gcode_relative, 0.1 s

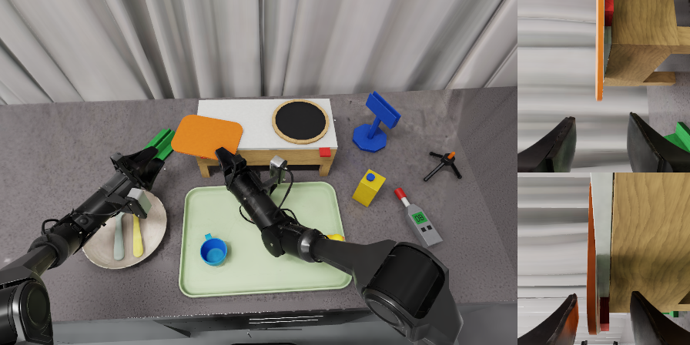R 414 74 126, 84 55 1, 0 1 -100, 36. L 414 231 133, 82 -57 -5, -4 2 -100, 36. Camera 4 -2 722, 53 0 -85, -2 -100 -1

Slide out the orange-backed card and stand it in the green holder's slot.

T1 G91 G1 X0.7 Y0.3 Z-0.3 A0.0 B0.0 C0.0 S34.7
T2 G91 G1 X0.0 Y0.0 Z0.0 A0.0 B0.0 C0.0 S35.3
